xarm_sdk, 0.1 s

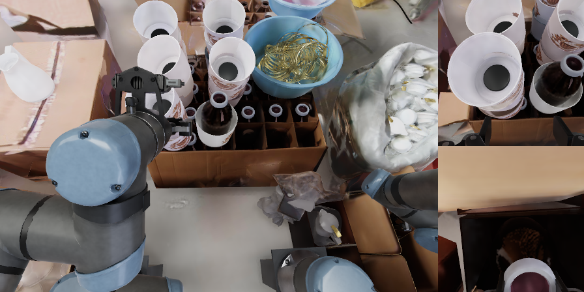R 183 -608 317, 0 3 -100, -100 -1 0, 48. L 347 92 706, 62 -3 -78, -5 -100 0, 69. Camera 75 -9 1151, 42 -4 -90, -4 -100 2
right.set_servo_cartesian([183.3, -608.2, 317.2, -179.8, 1.7, -89.2])
right.set_gripper_position(467)
left.set_servo_cartesian([347.1, 92.1, 705.6, -179.8, -38.3, -3.0])
left.set_gripper_position(674)

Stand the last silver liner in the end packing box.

right.set_servo_cartesian([181.7, -606.3, 264.2, -179.9, 1.7, -89.2])
right.set_gripper_position(80)
left.set_servo_cartesian([347.2, 92.1, 705.6, -179.8, -38.3, -3.0])
left.set_gripper_position(682)
